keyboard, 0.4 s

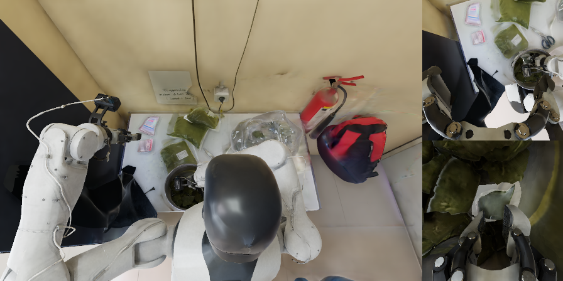R -70 1145 265, -26 96 8, -8 -10 99, 25. L -301 675 333, 12 84 53, 97 0 -23, 120. Camera 1183, 1 91 41, 100 -2 0

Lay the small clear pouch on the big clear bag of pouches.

R> a3 f1 s1 q3 j1
